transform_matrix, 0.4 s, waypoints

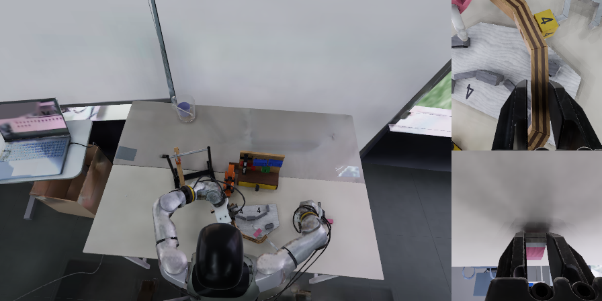R 246 -420 12, -3 -62 -79, 100 -5 0, 15. L 218 -28 74, -34 -45 -82, -34 88 -33, 14. Camera -90 -17 1136, 51 2 -86, 4 -100 0
right matrix: 0.039 0.999 -0.031 0.246 0.787 -0.049 -0.615 -0.420 -0.616 0.000 -0.788 0.012; gripper: 0.015
left matrix: -0.874 -0.345 -0.344 0.218 -0.170 0.877 -0.449 -0.028 0.456 -0.334 -0.825 0.074; gripper: 0.014

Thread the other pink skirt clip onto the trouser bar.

right matrix: 0.014 1.000 -0.022 0.257 0.809 -0.024 -0.588 -0.410 -0.588 -0.010 -0.809 0.042; gripper: 0.000
left matrix: -0.874 -0.343 -0.345 0.218 -0.168 0.878 -0.448 -0.028 0.456 -0.334 -0.825 0.074; gripper: 0.000
